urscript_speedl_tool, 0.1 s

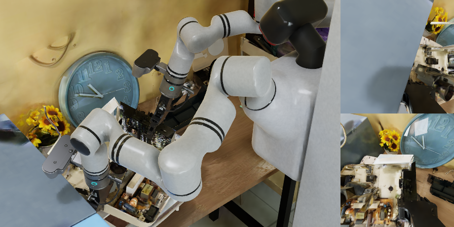R -42 973 1217, -29 95 4, 39 8 92, 52. L -165 993 947, -4 95 32, 42 -28 86, 5. Camera 1116, 0 60 80, 100 0 0

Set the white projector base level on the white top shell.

speedl(in_tool([-0.005, -0.004, 0.007, 0.00, 0.00, 0.00]), a=5) # right
rq_move(212) # right
speedl(in_tool([0.000, -0.008, 0.007, 0.00, 0.00, 0.00]), a=5) # left
rq_move(255) # left
